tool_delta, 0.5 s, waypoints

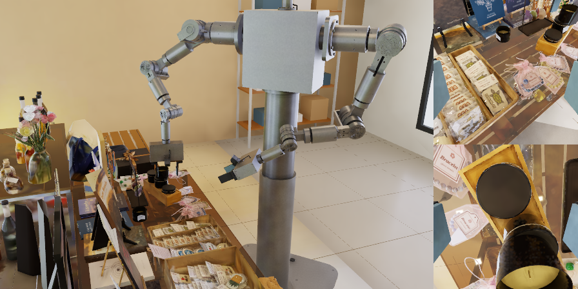R -230 776 1742, 0 100 -1, -98 0 -17, 81. L 35 658 1464, -83 51 23, 27 0 96, 82. Base. Camera 916, 0 34 94, 100 0 0

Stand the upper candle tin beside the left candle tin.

R439518468500499531501 L500500500500500500501 B500500500
